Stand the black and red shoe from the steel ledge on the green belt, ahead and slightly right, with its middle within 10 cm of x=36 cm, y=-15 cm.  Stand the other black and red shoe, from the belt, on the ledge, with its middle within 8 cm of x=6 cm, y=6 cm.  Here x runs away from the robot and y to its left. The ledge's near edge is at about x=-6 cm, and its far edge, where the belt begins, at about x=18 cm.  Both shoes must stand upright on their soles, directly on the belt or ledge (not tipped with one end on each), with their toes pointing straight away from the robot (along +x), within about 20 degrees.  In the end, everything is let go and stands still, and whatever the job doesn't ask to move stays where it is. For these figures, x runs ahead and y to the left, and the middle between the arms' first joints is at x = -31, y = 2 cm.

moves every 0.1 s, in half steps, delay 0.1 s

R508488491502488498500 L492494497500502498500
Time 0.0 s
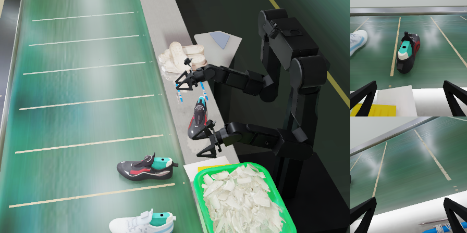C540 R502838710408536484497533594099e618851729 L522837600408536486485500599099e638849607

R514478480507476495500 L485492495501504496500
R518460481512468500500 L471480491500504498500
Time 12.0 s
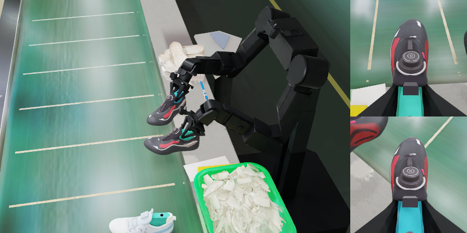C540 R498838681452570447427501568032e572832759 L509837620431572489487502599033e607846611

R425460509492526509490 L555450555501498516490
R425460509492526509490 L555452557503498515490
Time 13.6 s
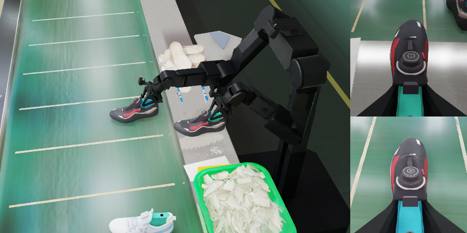C540 R461851690432572485478500598032e559830738 L540840651430569483478501598033e632850633

R479486502497502506490 L506518499
R481490503 L504512499e502502480
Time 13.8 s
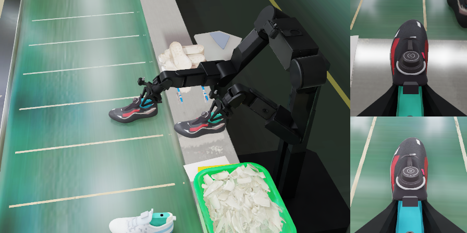C540 R460851690432571485478500598032e559830738 L540842652431570484478501598033e633851632

R483490503 L505506495e498502477
R485494503 L502502498
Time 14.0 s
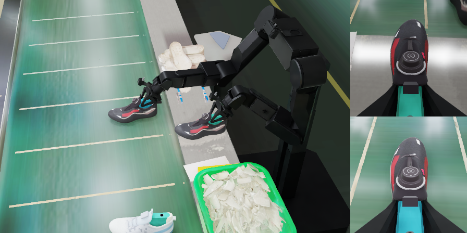C540 R460852690431571485478500598032e559830737 L541845652431571484478501597033e633851631

R487498504 L498500500502500502490
R489504504498502500490 L498504500
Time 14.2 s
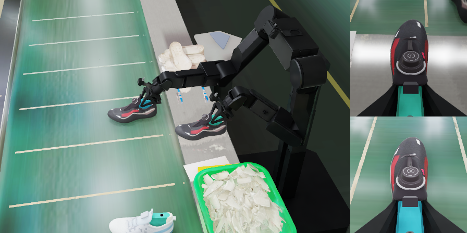C540 R459852690430570485479500598032e559830737 L541845652431571484478501598033e633851630

R489508504 L498508500
R491506504 L500508498e495500483
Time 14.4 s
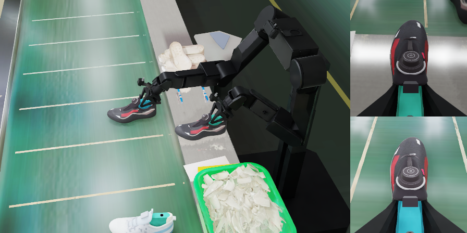C540 R459852690430570485479500598032e559830737 L541845652431570484478500598033e633851630

R493506505 L502508498e495500483
R495506505 L500506498
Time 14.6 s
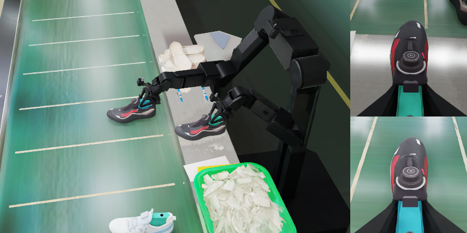C540 R459852690430569485479500598032e558830737 L541845652430570484477499597033e633851629

R495506505 L500506498
R495506505 L500506498
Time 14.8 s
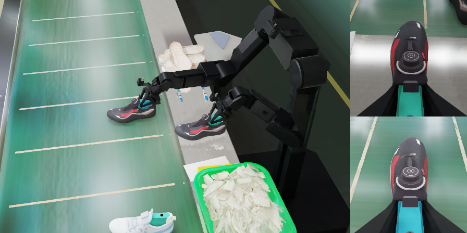C540 R459852690430569485479500598032e558830737 L541845652430570484478500597033e633851628

R495506505 L500506498
R495506505 L500506498
R497506504 L500506498
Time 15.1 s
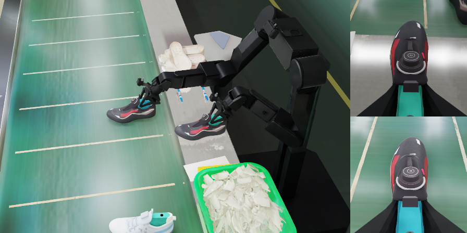C540 R458852690430570485479500598032e558830737 L541845652430570484478500598033e632851628

R497506504 L500506498
R499506504 L500506498
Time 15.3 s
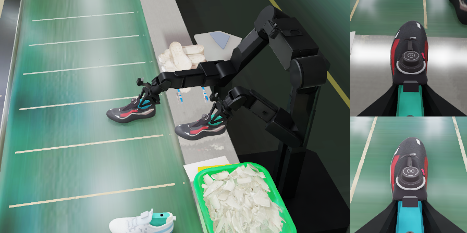C540 R458852690430570485479500598032e558830737 L541845652430570484478500598033e632851628

R499506504 L500506498
R499506504 L500506498
R499506504500502498540 L500506498498500498540
R499506504500502498540 L502506498498500498540
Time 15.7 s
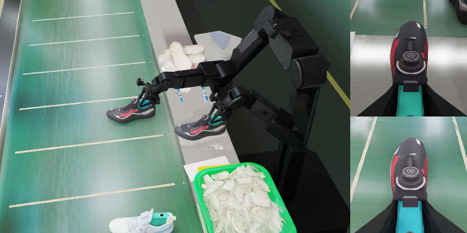C540 R458852690430570485479500598035e558830737 L541845652430570484478500598035e632851628

R500504502500500498540 L500504498498500500540
R497500504500500500540 L500500498500500500540
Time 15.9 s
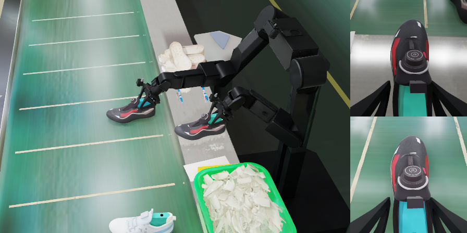C540 R458853690430570484479501598064e558830736 L541846652430570484478500598065e632851628

R497500508502502500528 L502502498500500498528
R498500510502502500515 L502502498500500498514
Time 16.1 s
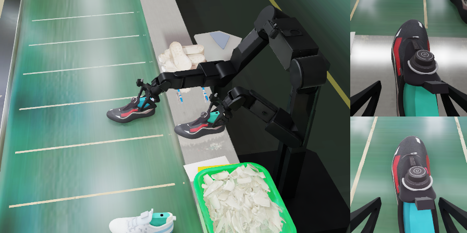C540 R458853689430570484479501598090e558830736 L540845652430570484478500598091e632851628

R499500506 L502502498
R499498506 L502502498
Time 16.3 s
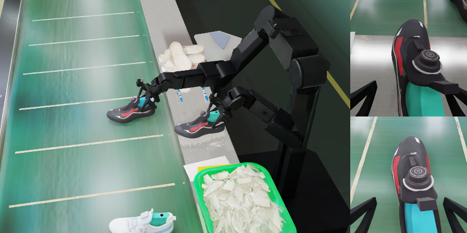C540 R458853689431570484479501598099e558830736 L540845652430570484478500598099e632851628

R497498506
R497496506
R499498506
R499498506
R513474508499500508500 L506478499499500508500
R528448513498500514500 L508452501498500514500
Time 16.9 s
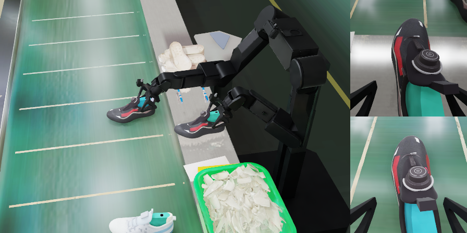C540 R458853689431570484479501598099e558830736 L540846652430570484478501598099e632851627

R548418517496500524500 L512418500496500524500
R552396526496500532500 L515390505499500530500
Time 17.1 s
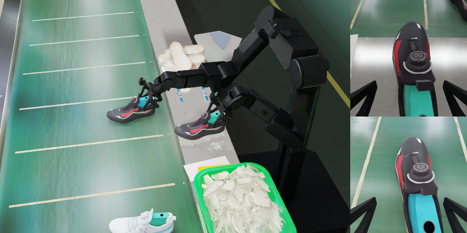C540 R462849689429568483479502598099e561832737 L541843651429567482479504598099e632851627

R546398529499500530500 L516392503503500529500
R540408526499500526500 L514406502506500525500
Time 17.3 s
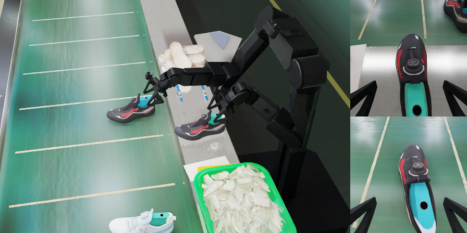C540 R467841690423562482479502598099e565835740 L542835652424561480479506598099e631851628

R521440516499500516500 L510432502507498519500
R509470516500500510500 L508454503508498514500
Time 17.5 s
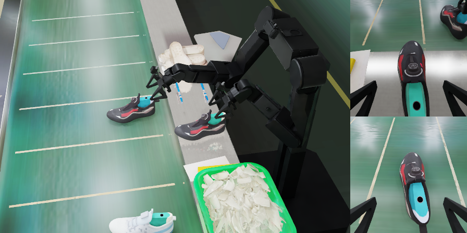C540 R470835691420557481478502598099e568836742 L542830652421558480480505598099e631851628

R501486516503502507500 L506466499506498509500
R503488517 L504468499506498509500
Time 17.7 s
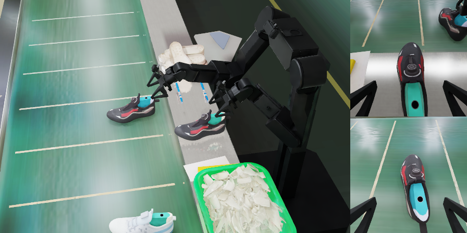C540 R471834691419556481478502598099e568836742 L543829652420557481480505598099e631851628

R503488517 L504468499506498509500
R503488515 L506468499507498507500
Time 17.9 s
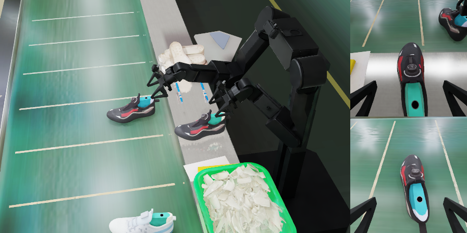C540 R471834691419555481478502598099e568836742 L543829652420557480480505598099e631851628

R503488515 L506468499507498507500
R503488515 L504466499506498509500
R502492513 L504466499506496509500
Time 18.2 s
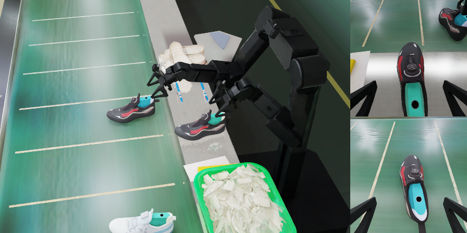C540 R471833692418555481479501598099e568836742 L543829652420557481480505598099e631851628

R501494506 L504466499508496510500
R502496502 L504468499508498510500
